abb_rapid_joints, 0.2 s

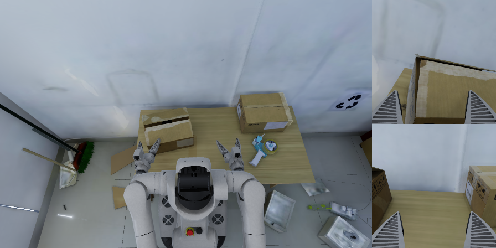R joints -127 0 8 -162 5 -17 8, 337 -227 173, 92 9 -39, 10 -100 0, 119. L joints 126 -13 -16 -164 -22 22 -16, 334 264 193, 94 -6 -35, 5 -96 28, 119. Camera -198 15 1373, 48 1 -87, -1 -100 -2
T_ROB_R: MoveAbsJ [-127.2,0.2,7.9,-161.6,4.8,-17.2,8.3], vmax, fine, tool0;
T_ROB_R: g_MoveTo 118.9;
T_ROB_L: MoveAbsJ [125.8,-13.2,-16.2,-163.6,-22.3,22.4,-16.1], vmax, fine, tool0;
T_ROB_L: g_MoveTo 119.1;

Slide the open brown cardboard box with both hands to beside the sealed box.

T_ROB_R: MoveAbsJ [-124.7,-3.3,6.8,-160.1,3.4,-18.5,10.2], vmax, fine, tool0;
T_ROB_R: g_MoveTo 118.8;
T_ROB_L: MoveAbsJ [127.1,-8.1,-23.1,-161.0,-26.6,19.7,-19.1], vmax, fine, tool0;
